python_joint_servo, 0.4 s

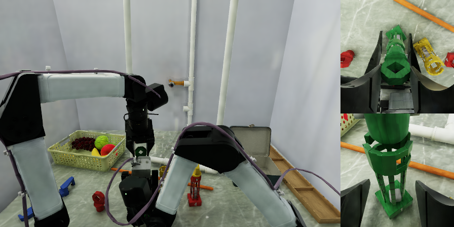R joints 80 132 60 61 74 11, 235 110 43, 99 11 -5, 11 -99 -1, 64. L joints -48 89 83 -71 -20 -57, 225 106 176, 40 7 -92, 20 -98 1, 38. Camera -321 -11 520, 94 3 -35, 3 -100 0
right.servo_j([1.399, 2.306, 1.042, 1.072, 1.284, 0.193])
right.gripper.move(0.064)
left.servo_j([-0.846, 1.556, 1.447, -1.245, -0.341, -0.989])
left.gripper.move(0.038)

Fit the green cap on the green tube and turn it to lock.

left.servo_j([-0.848, 1.613, 1.439, -1.244, -0.345, -0.981])
left.gripper.move(0.000)
